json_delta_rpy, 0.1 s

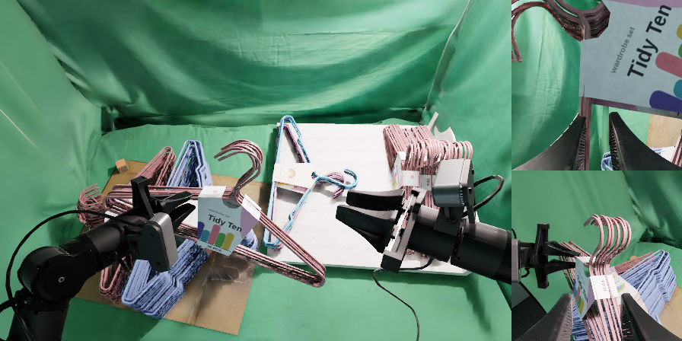R 207 -89 498, 44 88 -18, 77 -48 -42, 32. L 257 170 414, 66 -61 -43, -56 -3 -83, 15. Camera 2 3 910, 54 8 -84, 3 -100 -8

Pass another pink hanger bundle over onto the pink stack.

{"right": {"position": {"x": 6.0, "y": -3.2, "z": -5.5}, "rotation": {"roll": -1.2, "pitch": 0.9, "yaw": -2.2}}, "left": {"position": {"x": 4.4, "y": 11.5, "z": -5.2}, "rotation": {"roll": -1.3, "pitch": 1.6, "yaw": 3.4}, "grip": 0.00}}
